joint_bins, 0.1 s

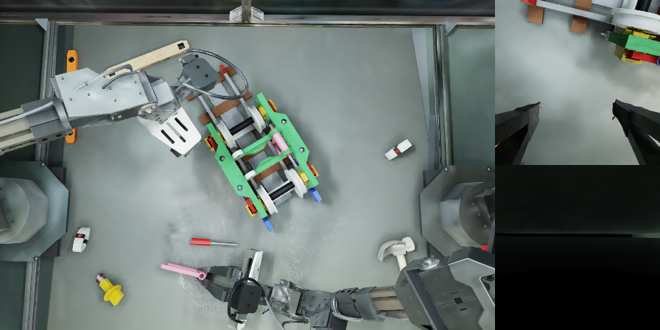R joints 26 39 21 51 -55 -25, -126 82 22, 22 94 -26, -97 23 -1, 13. L joints 26 5 15 0 70 -20, 151 142 121, 1 0 -100, -72 -70 0, 66. Camera -4 0 845, 13 -1 -99, 1 -100 1

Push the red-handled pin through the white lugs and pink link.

124 117 133 126 138 119 0 128 128 128 128 128 128 255
